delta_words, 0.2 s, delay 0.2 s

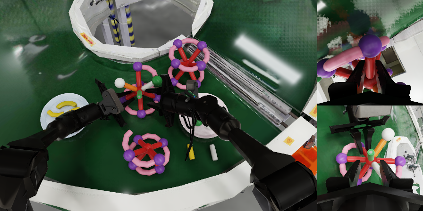R -36 705 377, -69 55 47, -9 -71 70, 37. L -109 790 428, 70 35 62, -47 -43 77, 17. Camera 838, -1 90 44, 100 1 0

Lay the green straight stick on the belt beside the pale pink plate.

R left 8 down 5 away 6 tipaway 0 close 1 L right 0 tipaway 0 close 17
